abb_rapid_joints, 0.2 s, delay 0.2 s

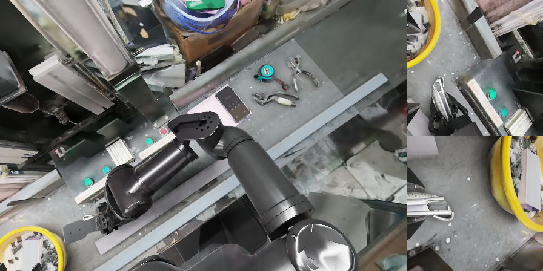R joints 121 -174 -84 -101 -79 40 -30, 275 240 22, 18 65 -74, 96 -27 0, 30. L joints 73 58 92 -149 85 74 -17, 265 355 212, 45 -29 -85, -55 -83 0, 83. Camera 199 -150 759, 16 -11 -98, -55 -83 0
T_ROB_R: MoveAbsJ [121.1,-173.9,-84.2,-101.5,-79.4,40.4,-30.0], vmax, fine, tool0;
T_ROB_R: g_MoveTo 30.0;
T_ROB_L: MoveAbsJ [73.5,58.1,92.2,-149.0,84.6,73.7,-16.9], vmax, fine, tool0;
T_ROB_L: g_MoveTo 82.7;

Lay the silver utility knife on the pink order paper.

T_ROB_R: MoveAbsJ [119.1,-172.5,-87.2,-105.8,-84.3,43.3,-33.3], vmax, fine, tool0;
T_ROB_R: g_MoveTo 9.8;
T_ROB_L: g_MoveTo 83.1;
